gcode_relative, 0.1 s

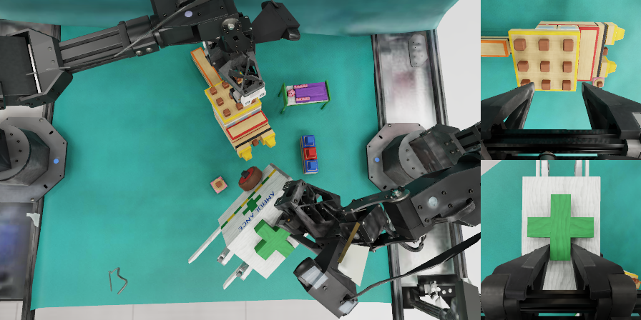R -157 -116 284, -9 49 -87, 59 73 35, 22. L 121 -32 201, -13 -10 -99, -85 -50 16, 54. Camera -145 -12 826, 18 -5 -98, 0 -100 5

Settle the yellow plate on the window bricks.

T1 G91 G1 X0.0 Y0.0 Z0.0 A0.0 B0.0 C0.0 S0.0
T2 G91 G1 X-0.4 Y0.0 Z-0.8 A0.0 B0.0 C0.0 S52.7
